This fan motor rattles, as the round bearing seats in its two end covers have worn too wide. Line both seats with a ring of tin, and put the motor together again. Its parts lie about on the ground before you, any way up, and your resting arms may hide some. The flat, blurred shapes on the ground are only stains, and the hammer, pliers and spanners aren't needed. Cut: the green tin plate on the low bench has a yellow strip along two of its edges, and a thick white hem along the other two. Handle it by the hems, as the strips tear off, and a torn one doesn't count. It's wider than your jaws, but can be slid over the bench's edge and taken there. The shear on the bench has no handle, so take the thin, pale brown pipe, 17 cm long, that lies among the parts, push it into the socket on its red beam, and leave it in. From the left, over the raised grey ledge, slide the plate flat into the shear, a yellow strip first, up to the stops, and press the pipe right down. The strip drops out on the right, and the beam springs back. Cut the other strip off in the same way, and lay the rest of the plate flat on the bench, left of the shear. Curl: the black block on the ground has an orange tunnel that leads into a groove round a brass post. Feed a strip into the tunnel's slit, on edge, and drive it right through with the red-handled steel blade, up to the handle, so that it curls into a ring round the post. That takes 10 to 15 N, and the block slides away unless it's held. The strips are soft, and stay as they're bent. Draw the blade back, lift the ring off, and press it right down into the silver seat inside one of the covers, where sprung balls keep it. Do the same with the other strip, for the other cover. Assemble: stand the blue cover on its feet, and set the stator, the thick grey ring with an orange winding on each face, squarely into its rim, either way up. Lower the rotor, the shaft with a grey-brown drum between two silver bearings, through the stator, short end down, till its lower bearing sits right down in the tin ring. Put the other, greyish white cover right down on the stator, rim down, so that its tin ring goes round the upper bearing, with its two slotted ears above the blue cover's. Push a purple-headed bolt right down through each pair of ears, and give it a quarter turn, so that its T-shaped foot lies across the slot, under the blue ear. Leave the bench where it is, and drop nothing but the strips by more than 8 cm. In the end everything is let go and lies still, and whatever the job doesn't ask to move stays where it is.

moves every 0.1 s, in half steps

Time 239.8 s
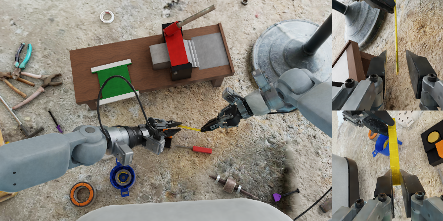C573 R528750307417547471516570570009e619657267 L511749312582549529482571432022e384660255

L508506503
L504504502
hold
hold
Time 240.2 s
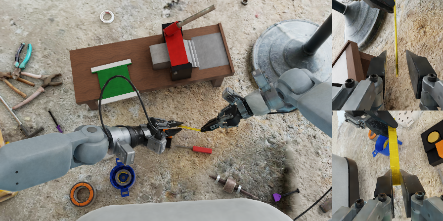C573 R528750307417547471516570570009e619657267 L512750312582549529482571432022e385661256

hold
L500498500500500500479
L500498500500500500479
L500500500500500500488
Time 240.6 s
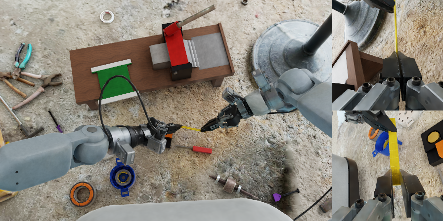C573 R528750307417547471516570570009e619657267 L512750312582549529482571432002e385661256

hold
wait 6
R500500500500500500515
R500500500500500500515
R500500500500500500512
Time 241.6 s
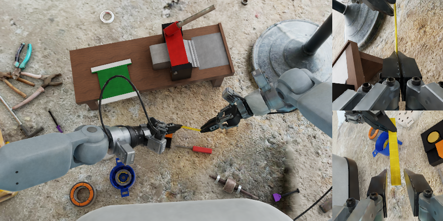C573 R528750307417547471516570570021e619657267 L512750312582549529482571432002e385661256

hold
hold
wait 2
R525486510502498498500
R549474522506498498500
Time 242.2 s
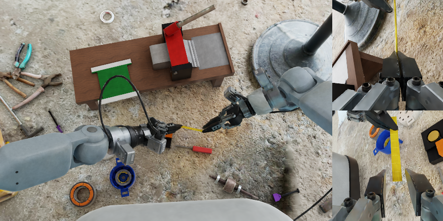C573 R531749308417548471515569571023e620656267 L512750312582549529482571432002e385661256

R540478523506500498500
R507498509519498493500
R484510501531496488500
R474506494535494489500 L494508502484498503499
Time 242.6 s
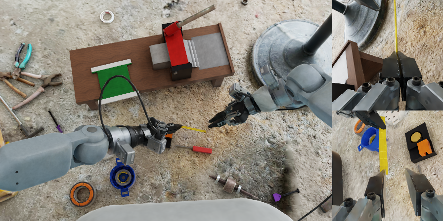C573 R533749311421558479519555581023e625652264 L512751312582550528481569430002e385661256

R473508490535494489500 L490516503470498504499
R473508490535494489500 L489514513469498506499
R471508490535494490500 L487518517469498508499
R471508490535494490500 L487518515469498506499
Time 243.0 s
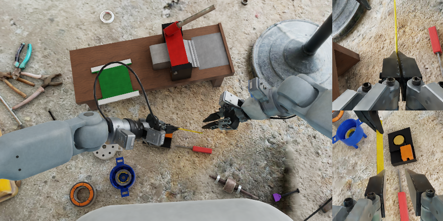C573 R529752312428569495520528594023e629648259 L510755312579559515480549415002e387660260

R473510488533494488500 L485516517469496506499
R473510486533492488500 L483518515467496508499
R473510488533492488500 L485518515467498508499
R475512488521496493500 L487516517473498506499
